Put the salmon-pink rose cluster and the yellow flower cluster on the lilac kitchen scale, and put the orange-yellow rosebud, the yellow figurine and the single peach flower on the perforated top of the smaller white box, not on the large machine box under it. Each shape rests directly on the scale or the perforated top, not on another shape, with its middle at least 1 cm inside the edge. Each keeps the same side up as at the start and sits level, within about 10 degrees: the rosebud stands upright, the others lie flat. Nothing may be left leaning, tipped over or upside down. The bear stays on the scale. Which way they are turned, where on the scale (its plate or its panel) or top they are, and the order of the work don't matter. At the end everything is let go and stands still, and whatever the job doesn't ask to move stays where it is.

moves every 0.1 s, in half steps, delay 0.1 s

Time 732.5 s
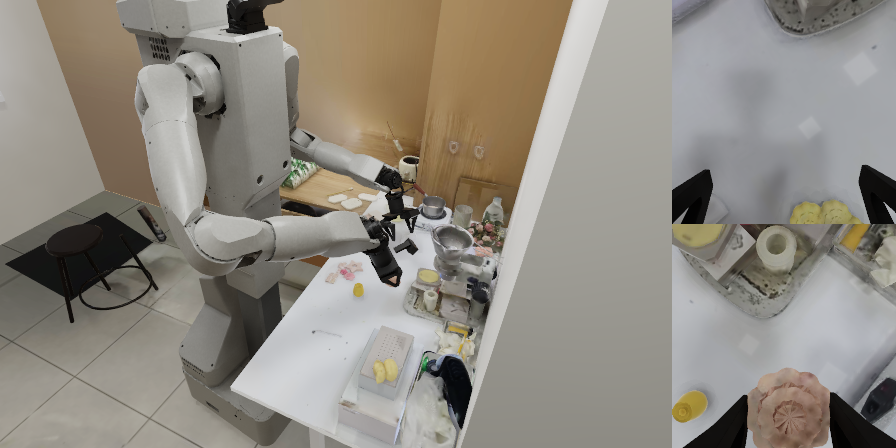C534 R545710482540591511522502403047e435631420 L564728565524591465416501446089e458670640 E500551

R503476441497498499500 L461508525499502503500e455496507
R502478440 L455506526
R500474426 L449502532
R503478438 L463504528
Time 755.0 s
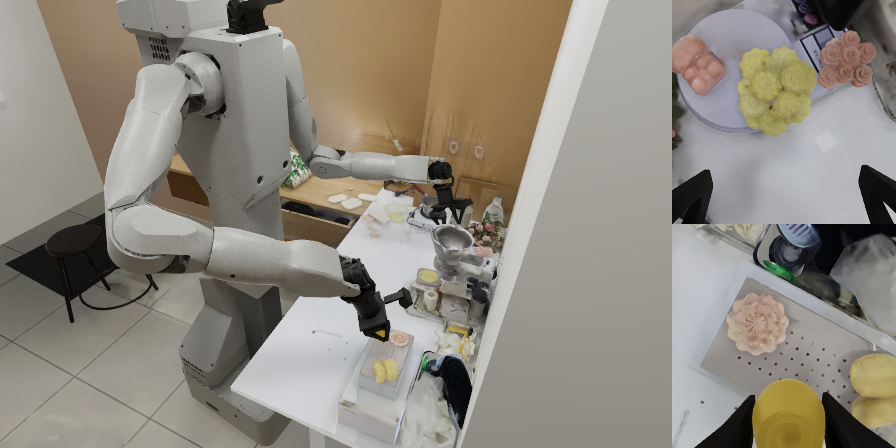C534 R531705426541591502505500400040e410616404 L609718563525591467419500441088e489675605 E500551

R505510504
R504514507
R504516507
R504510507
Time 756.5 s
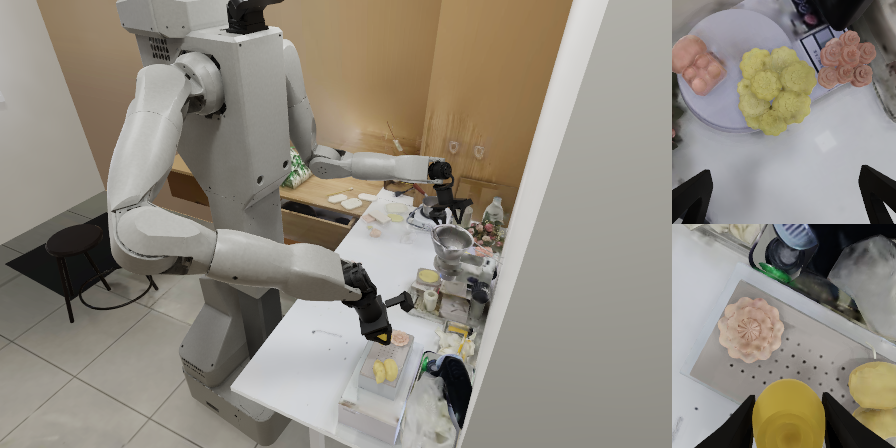C534 R532707425542591502506500400040e411617405 L609718563525591467419500441088e489675605 E500551

R502542499
R499534506
R498516501500500500514
R503504501500500500514e496512505
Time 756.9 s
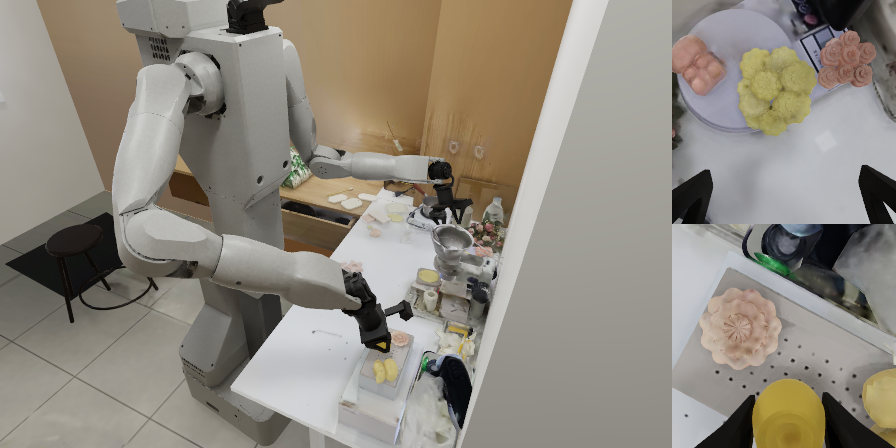C534 R532714425541591503506500400040e413619406 L609718563525591467419500441088e489675605 E500551

R502498496499500498513e495508503
hold
R493506500
R496502500
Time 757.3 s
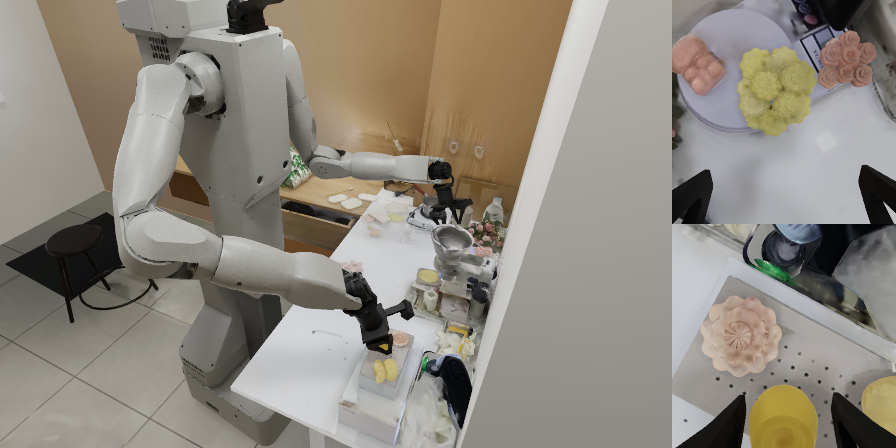C534 R533714425542591502506500400052e412621406 L609718563525591467419500441088e489675605 E500551

hold
R500476500
R501450497
R487420506
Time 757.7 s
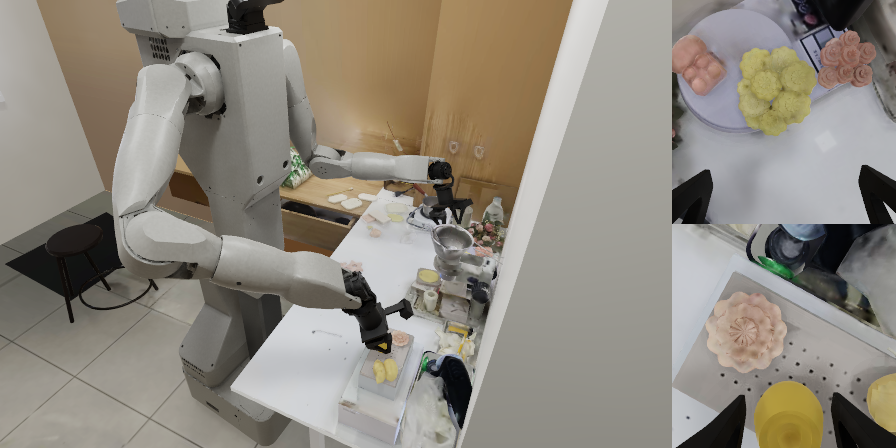C534 R532713426542591503507500400052e411620406 L609718563525591467419500441088e489675605 E500551

R477400505
R457396518499502498538
R442402525500502500538
R457444518501500502523
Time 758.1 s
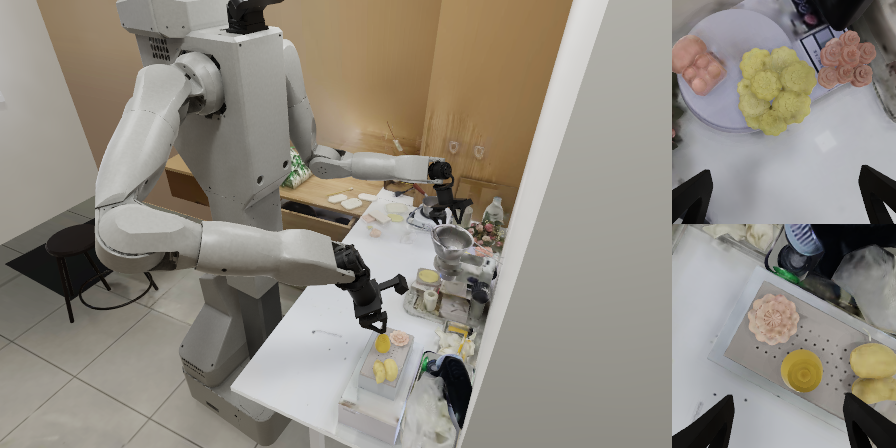C534 R527694430543590503506500400076e404614403 L609718563525591467419500441088e489675605 E500551

R482482502498500501505e487480491
R498502494e502488496
hold
R511488498
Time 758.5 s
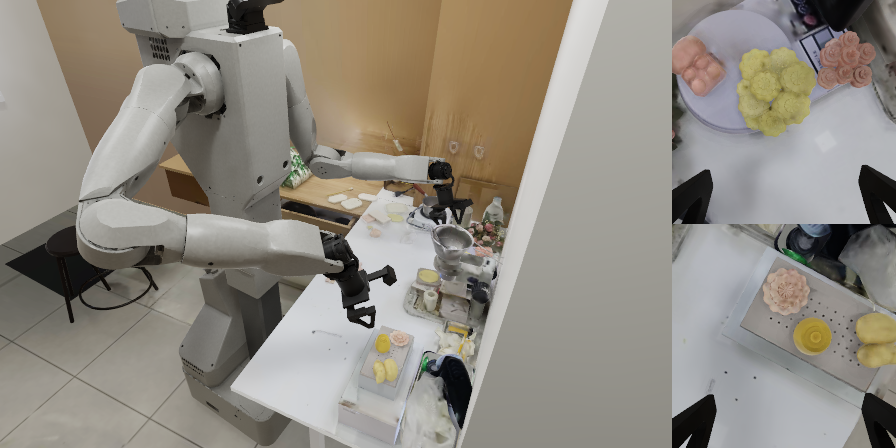C534 R521691432540592503506500400089e399610401 L609718563525591467419500441088e489675604 E500551

R509490499
hold
hold
hold
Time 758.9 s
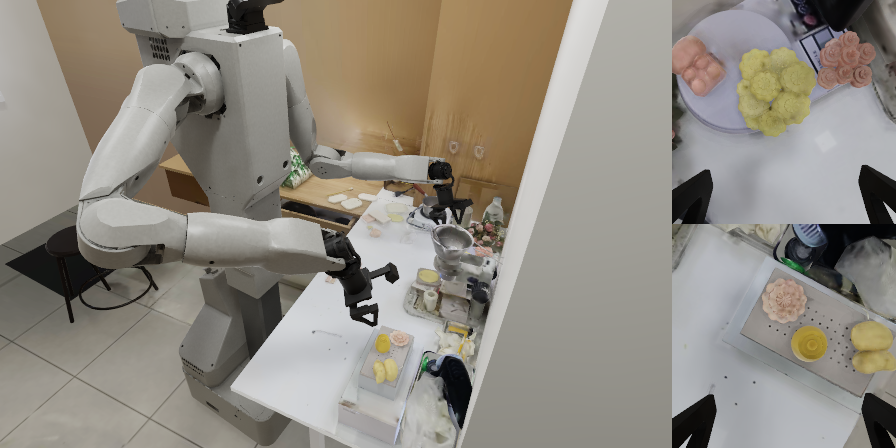C534 R523689431542591502506500400089e400610401 L609718563525591467419500441088e489675604 E500551

hold
hold
hold
hold
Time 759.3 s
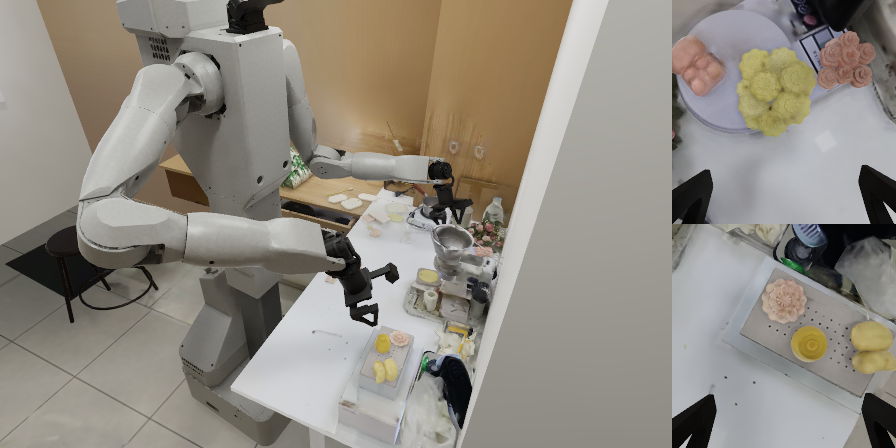C534 R523689431542591502506500400089e400610401 L609718563525591467419500441088e489675604 E500551

hold
hold
hold
hold
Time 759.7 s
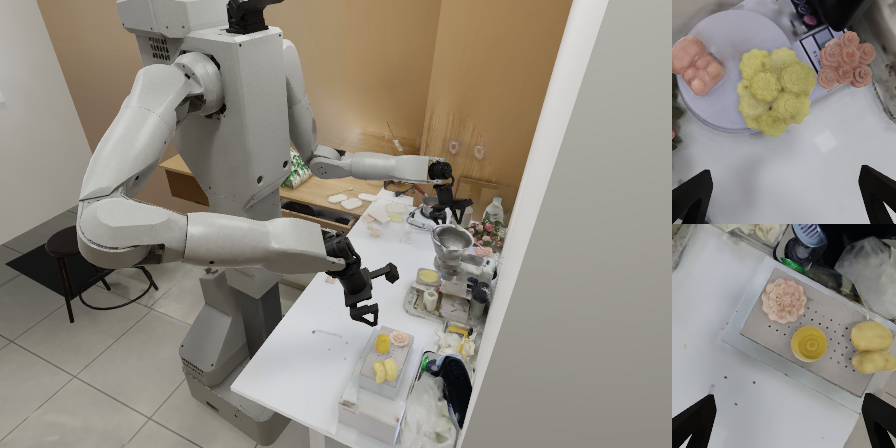C534 R523689431542591502506500400089e400610401 L609718563525591467419500441088e489675604 E500551

hold
hold
hold
hold
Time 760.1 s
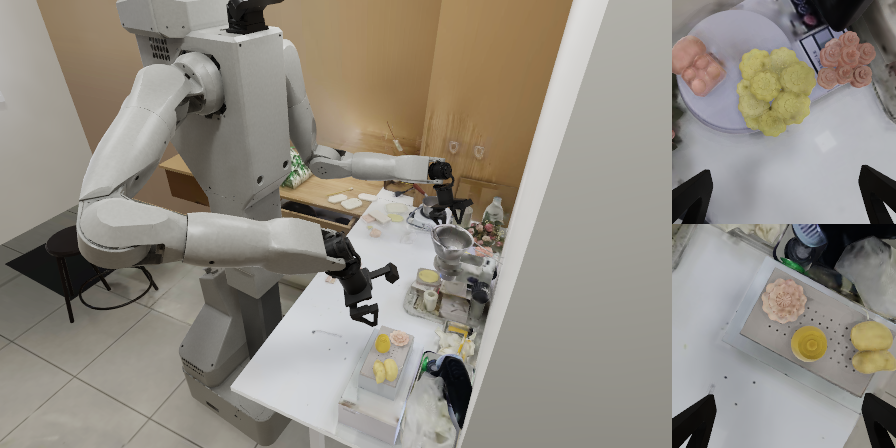C534 R523689431542591502506500400089e400610401 L609718563525591467419500441088e489675604 E500551

done
